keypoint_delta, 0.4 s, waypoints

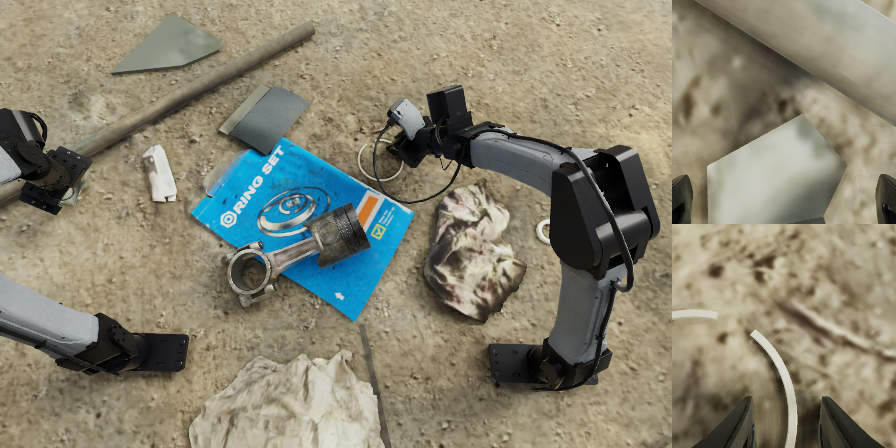R 138 711 418, -51 76 40, 62 1 78, 33. L -620 699 305, -41 89 18, 39 -1 92, 89. Camera 725, -1 96 29, 100 1 0

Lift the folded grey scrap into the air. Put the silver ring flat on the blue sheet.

R498511501509503504505503495 L505521491510508486509502496
